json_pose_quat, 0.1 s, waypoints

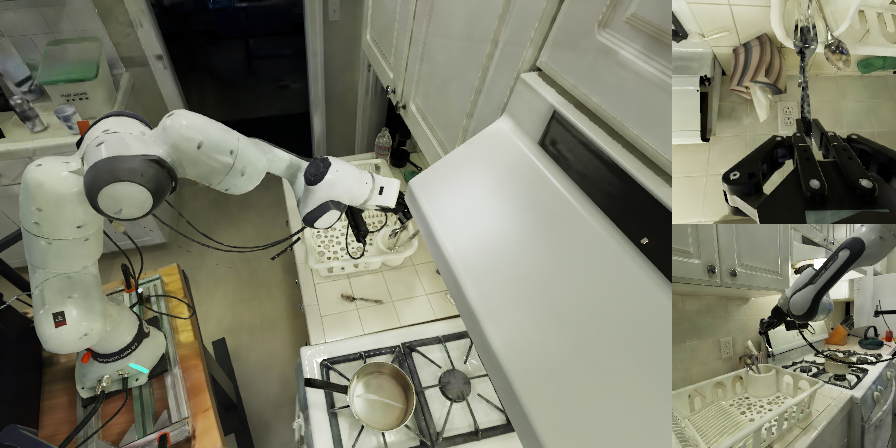R 793 -69 272, 77 -10 -63, 16 99 4, 13. Camera 328 -537 966, 28 57 -77, 90 -44 0
{"arm": {"position": [0.793, -0.069, 0.272], "rotation": [0.429, 0.082, 0.900, -0.017], "gripper": 0.013}}

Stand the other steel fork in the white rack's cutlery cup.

{"arm": {"position": [0.816, -0.041, 0.230], "rotation": [0.467, 0.076, 0.881, -0.016], "gripper": 0.000}}
